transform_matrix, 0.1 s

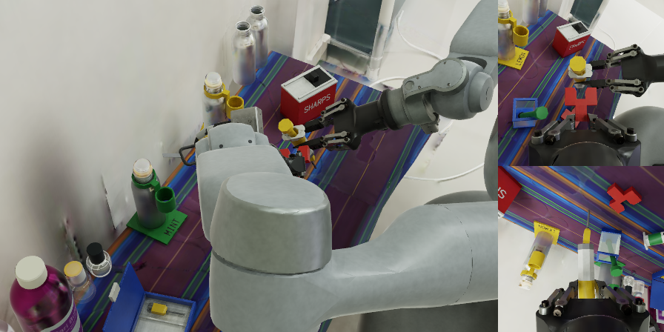R 418 -59 170, 79 27 -56, -46 85 -24, 25. L 391 22 182, -5 -63 -78, -87 -36 34, 17. Camera 141 676 1068, 29 -55 -78, -89 -46 0
right matrix: -0.409 -0.460 0.788 0.418 -0.448 0.853 0.266 -0.059 -0.795 -0.245 -0.555 0.170; gripper: 0.025
left matrix: 0.495 -0.867 -0.047 0.391 -0.689 -0.359 -0.630 0.022 0.529 0.344 -0.776 0.182; gripper: 0.017

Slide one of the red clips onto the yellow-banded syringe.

right matrix: -0.408 -0.460 0.789 0.419 -0.448 0.854 0.266 -0.059 -0.795 -0.245 -0.555 0.170; gripper: 0.000
left matrix: 0.502 -0.863 -0.049 0.395 -0.678 -0.358 -0.641 0.020 0.536 0.355 -0.766 0.184; gripper: 0.000
